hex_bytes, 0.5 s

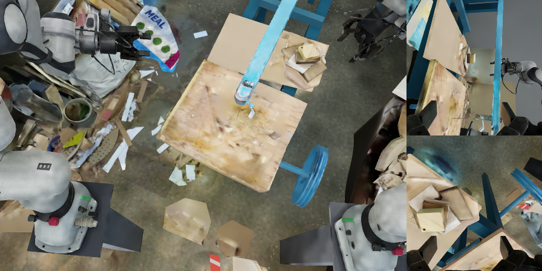R 494 908 689, -36 93 -10, 29 0 -96, 88. L -175 899 704, 98 18 6, 18 -98 2, 88. Camera 1057, 0 92 38, 100 -1 0

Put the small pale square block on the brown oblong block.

80D7FC8007FF80780000080080080080080080000A
